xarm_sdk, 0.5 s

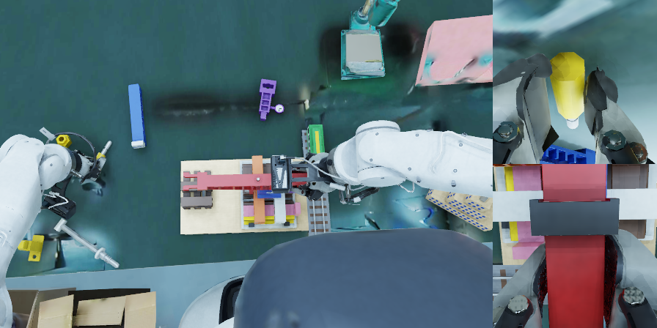R 366 -68 141, 3 51 -86, 100 -6 0, 28. L 473 410 16, 22 -15 -96, 54 84 -1, 18. Camera 170 52 1050, 26 -2 -97, -7 -100 0
right.set_servo_cartesian([365.5, -68.0, 141.5, 179.8, -30.5, 86.8])
right.set_gripper_position(199)
left.set_servo_cartesian([473.0, 410.2, 16.2, -179.7, 15.5, 147.1])
left.set_gripper_position(125)

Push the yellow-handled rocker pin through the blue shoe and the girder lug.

right.set_servo_cartesian([365.4, -68.0, 141.4, 179.7, -30.5, 86.9])
right.set_gripper_position(0)
left.set_servo_cartesian([454.1, 381.0, 69.5, -176.9, 17.1, 148.5])
left.set_gripper_position(0)
